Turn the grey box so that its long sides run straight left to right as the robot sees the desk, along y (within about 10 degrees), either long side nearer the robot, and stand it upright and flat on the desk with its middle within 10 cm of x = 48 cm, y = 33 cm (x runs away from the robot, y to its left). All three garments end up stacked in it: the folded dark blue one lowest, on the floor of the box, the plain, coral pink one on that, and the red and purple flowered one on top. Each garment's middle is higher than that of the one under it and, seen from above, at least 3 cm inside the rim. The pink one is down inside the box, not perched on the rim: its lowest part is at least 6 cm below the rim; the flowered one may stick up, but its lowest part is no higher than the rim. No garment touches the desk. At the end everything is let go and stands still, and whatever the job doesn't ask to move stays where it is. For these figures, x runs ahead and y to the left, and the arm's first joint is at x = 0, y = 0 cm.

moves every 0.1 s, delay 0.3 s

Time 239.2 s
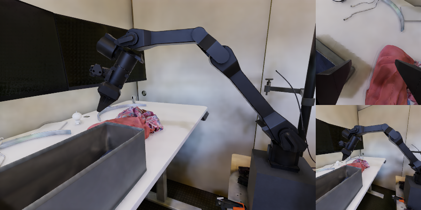C514 R452534380443582496487495599087

R506498521498511501500
R503499508499504500500
hold
hold
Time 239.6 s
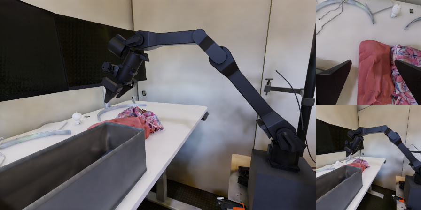C514 R454532398442581512521500598087

hold
hold
R498521501499499496500
R496560502497496489500
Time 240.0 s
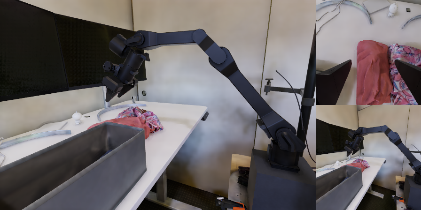C514 R455532399443581512522501597087

R498573502497495486500
R501543502498497492500
R501509501
R500496500
hold
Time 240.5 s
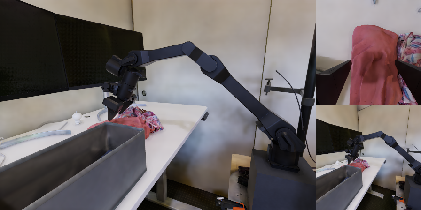C514 R455552399454588507518501598087

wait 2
R498506500500500499500
R497512501
R497515501500500498500
R497514501
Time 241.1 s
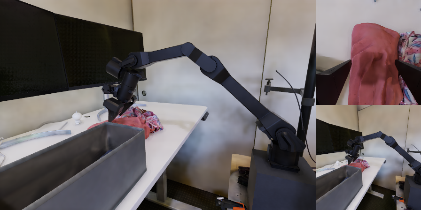C514 R455552399453588507517501598087

R497514500500499498500
R497514501500499498500
R496515501499500498500
R496514500499500498500
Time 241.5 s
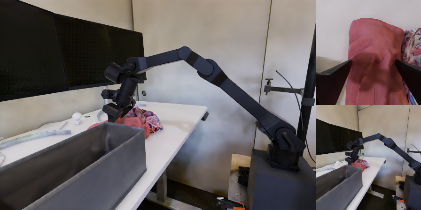C514 R454558400455589507517501598087

R498513500
R500512500500500498500
R500513500
R500511500500500498500
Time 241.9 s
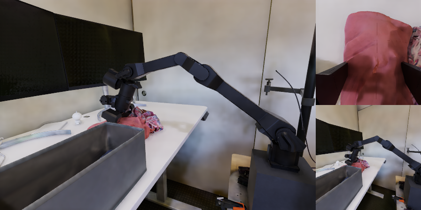C514 R453564400458590506517502599087

R500511500
R500509499
R500507499500500499500
R500507500
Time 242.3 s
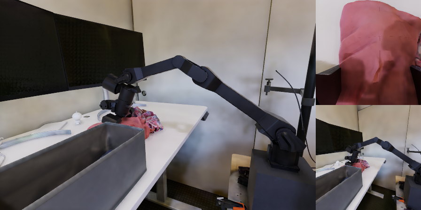C514 R453568400460591506517501599087

R500508499
R501509499
R501508500
R501506500499500499460
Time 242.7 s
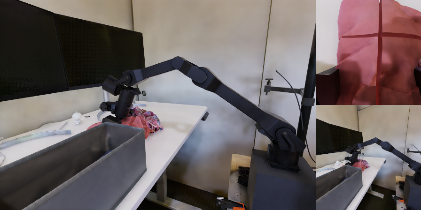C514 R453570400460591506517501599087

R501505500499500499460
R502506500500500499460
R502505500500500499460
R502508499499500498467
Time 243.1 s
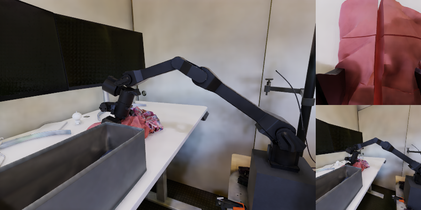C514 R453570400459591506517501599062

R502507498499500498473
R502506499499500498476
R502507498499500498476
R501506499500500499476
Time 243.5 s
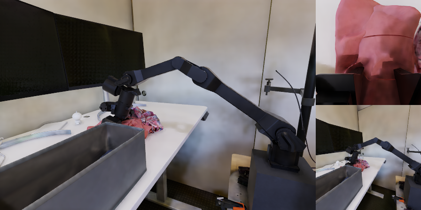C514 R452570400459591506517501599025

R502501498
R502495499500500501490
R501490499
R501492500500500502490
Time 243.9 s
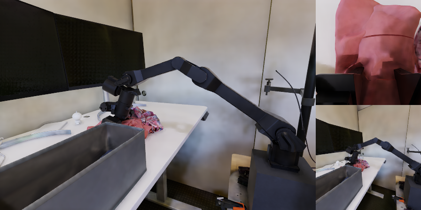C514 R452570400459591506517501599025

R499494499
hold
hold
hold
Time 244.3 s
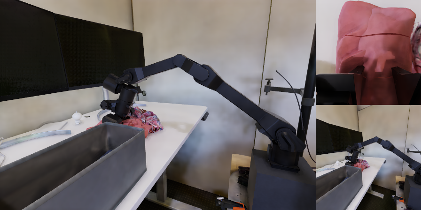C514 R453567400458591506517501599025

hold
hold
hold
hold
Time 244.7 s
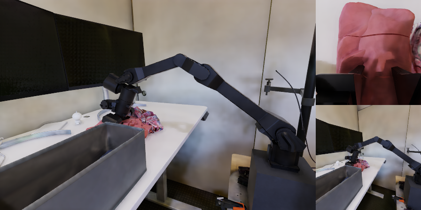C514 R453567400458590506517501599025

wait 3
R500485498500499502490
R500444490501497508490
R504397480502494516490
R514365470503493522490
R528363464503492523490
R534385466503493520490
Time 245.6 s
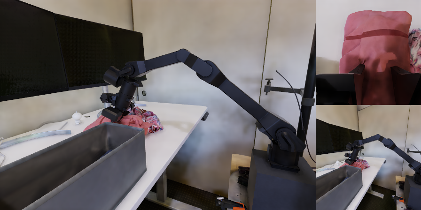C514 R453554397452588505515502599025

R527427476502495513490
R513470490500498505490
R503496498
hold
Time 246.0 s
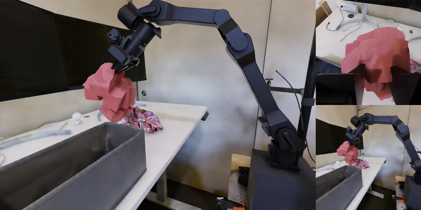C514 R461505385428570503505501600025

hold
R500498500
R500498500
hold
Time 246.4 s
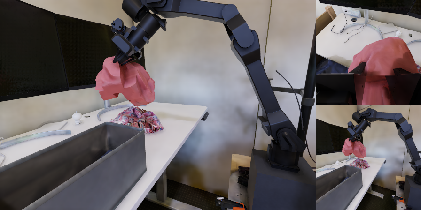C514 R463502384427569502504502600025

hold
hold
hold
hold
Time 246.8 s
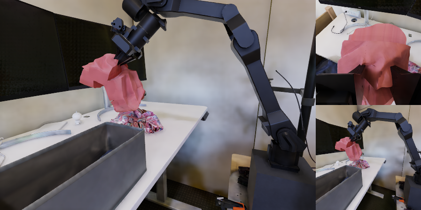C514 R463501384427568502504502600025

hold
hold
hold
hold
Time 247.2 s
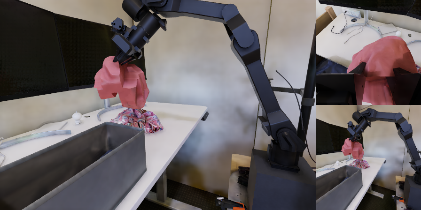C514 R463501384427568502504502600025

hold
hold
hold
hold
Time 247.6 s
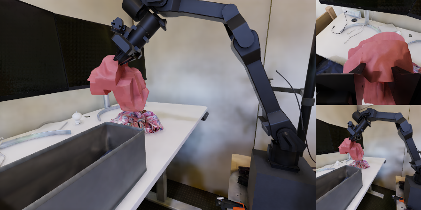C514 R463501384427568502504502600025

hold
hold
hold
hold
